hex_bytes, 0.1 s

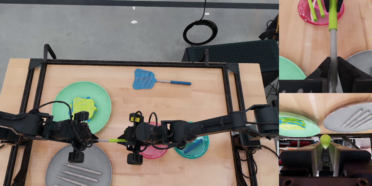R -64 892 170, -81 59 2, -3 -1 -100, 12. L -160 894 172, 68 73 -1, -3 1 -100, 9. Camera 1021, 1 93 37, 100 -1 0

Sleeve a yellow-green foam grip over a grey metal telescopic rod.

7F580080E800800800FFF811800803800800800FFF
